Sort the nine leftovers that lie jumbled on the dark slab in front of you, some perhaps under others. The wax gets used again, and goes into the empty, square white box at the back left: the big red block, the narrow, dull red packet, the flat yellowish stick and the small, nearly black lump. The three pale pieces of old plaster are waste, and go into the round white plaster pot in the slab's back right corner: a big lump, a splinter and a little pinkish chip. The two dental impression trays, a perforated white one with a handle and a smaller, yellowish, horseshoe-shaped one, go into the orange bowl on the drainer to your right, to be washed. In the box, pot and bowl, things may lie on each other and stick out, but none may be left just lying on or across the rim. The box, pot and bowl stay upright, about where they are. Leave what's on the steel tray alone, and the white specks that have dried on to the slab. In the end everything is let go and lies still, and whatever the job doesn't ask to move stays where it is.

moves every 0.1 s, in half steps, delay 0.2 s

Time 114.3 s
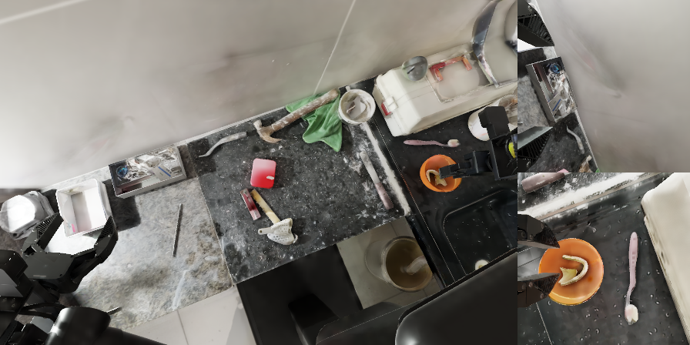C577 R647705298501600502600499506035e677599239 L418654262504557582600500496103e487649180

R405508517505484498500e484520545
R408502514505484498500e481516546
R414498509506486496500e482512544
R424494505506486494500e484508545
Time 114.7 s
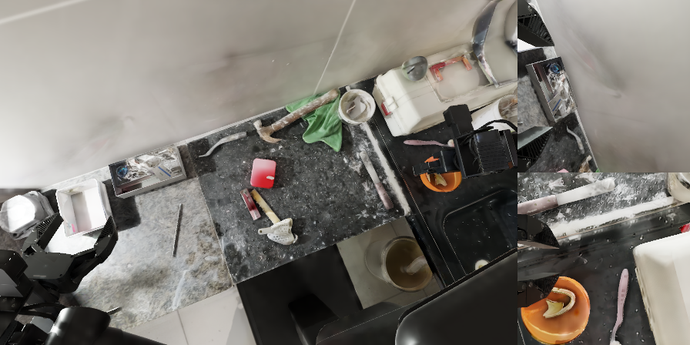C577 R629707301502600505599497515035e674603246 L418654262504557582600500496103e487649180

R434492500505486493500e484502543
R450488497503490491500e485498541
R461486497504490489500e486496538
R472488494504492489500e488494532
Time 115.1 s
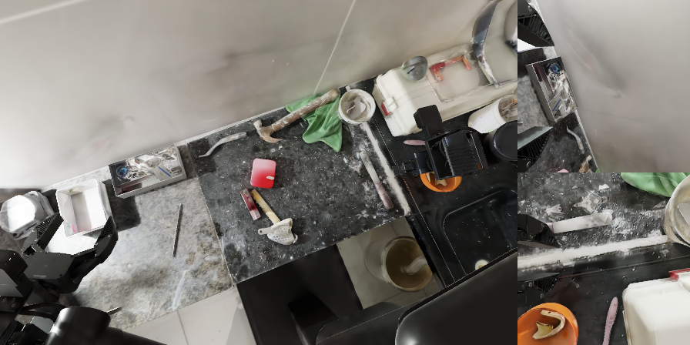C577 R616706301507599509597491523035e671605254 L418654262504557582600500496103e487649180

R481488493503494491500e492492527
R489488494503494492500e495490519
R495490496502496494500e496492516
R499494497e498494510
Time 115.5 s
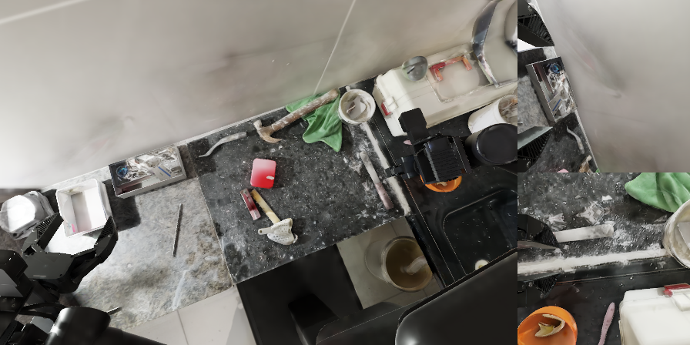C577 R611704300515598512595482527035e668604260 L418654262504557582600500496103e487649180

Re499498504
hold
hold
hold
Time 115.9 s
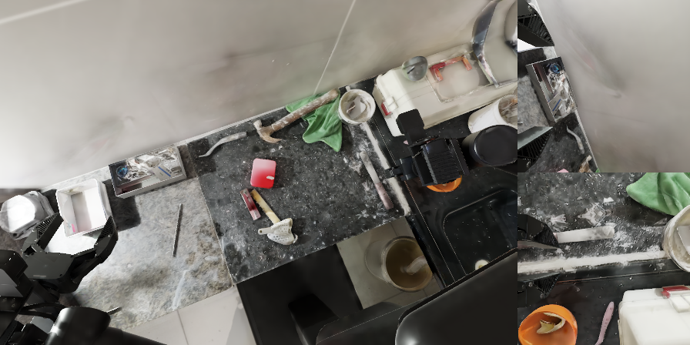C577 R610703299516598513594481528035e668604262 L418654262504557582600500496103e487649180

hold
R490502498499502502500e496508501
R465508496497508508500e488518504
R427516491494516517500e477534511
R390518488489520524500e464546517
R356516487488524528500e450554527
R332510488485526529500e435556538
